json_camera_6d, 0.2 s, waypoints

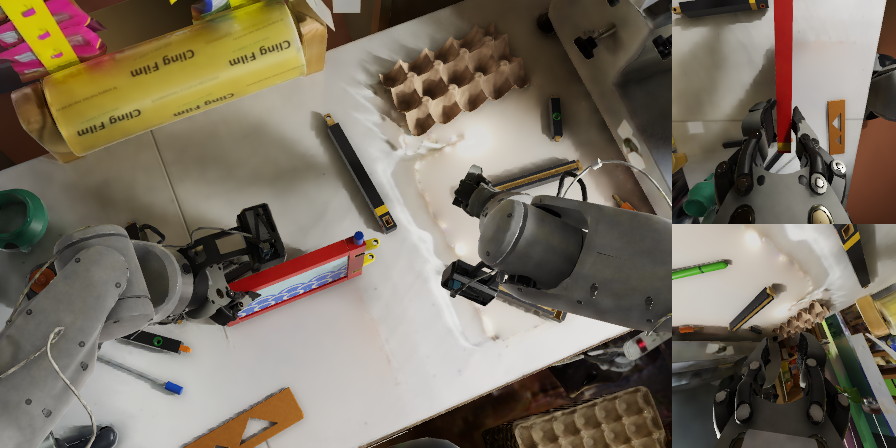R 197 -43 994, -3 -27 96, -91 -39 -14, 39. L -114 79 932, 46 8 88, 37 88 -28, 19. Camera 1063, 0 -30 -95
{"right": {"position": [0.197, -0.043, 0.994], "rotation": [-0.416, 0.879, 0.233, -0.909, -0.393, -0.141], "gripper": 0.039}, "left": {"position": [-0.114, 0.079, 0.932], "rotation": [0.803, -0.459, -0.381, 0.375, 0.885, -0.276], "gripper": 0.019}}

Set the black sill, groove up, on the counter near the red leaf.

{"right": {"position": [0.210, -0.049, 1.009], "rotation": [-0.527, 0.828, 0.193, -0.849, -0.525, -0.068], "gripper": 0.040}, "left": {"position": [-0.114, 0.079, 0.932], "rotation": [0.802, -0.460, -0.381, 0.376, 0.885, -0.276], "gripper": 0.003}}
